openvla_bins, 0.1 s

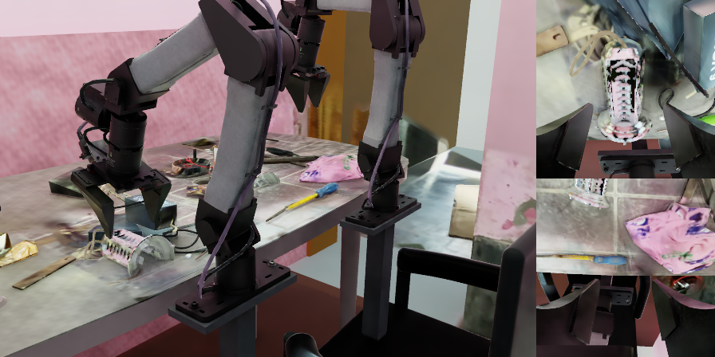R 93 -180 1373, -20 89 42, 57 -24 79, 65. L -244 76 1009, -22 84 49, 68 -23 69, 87. Camera 443, 0 -95 -30

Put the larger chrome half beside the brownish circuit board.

128 128 128 128 128 128 192 127 132 130 128 128 129 255
